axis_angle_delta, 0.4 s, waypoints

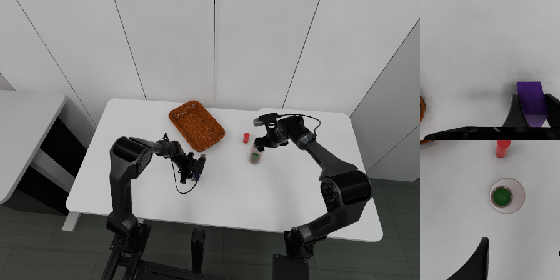R 329 -200 208, 24 8 -97, 30 -95 0, 70. L 269 101 45, -6 -33 -94, -98 18 0, 29. Camera -179 -1 1012, 55 3 -83, 4 -100 -2

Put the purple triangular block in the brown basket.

right position: 0.0 0.0 0.0; rotation: -0.60 -0.55 0.58 0.6; gripper: 7.0
left position: 0.3 -0.3 5.0; rotation: -0.87 -0.45 0.21 0.7; gripper: 1.7
